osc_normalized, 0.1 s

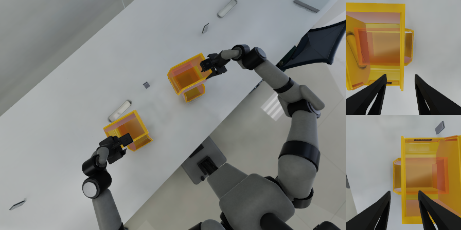R 514 -233 314, 7 50 -86, 99 -14 0, 43. L 460 314 324, -2 -21 -98, -100 8 0, 44. Camera 378 74 965, 9 -7 -99, -58 -81 0

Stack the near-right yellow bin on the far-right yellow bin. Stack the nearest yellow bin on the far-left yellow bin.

[-0.002, 0.010, 0.005, -0.004, -0.002, -0.002, 0.00, 0.002, 0.004, 0.002, 0.000, -0.005, 0.000, 0.00]
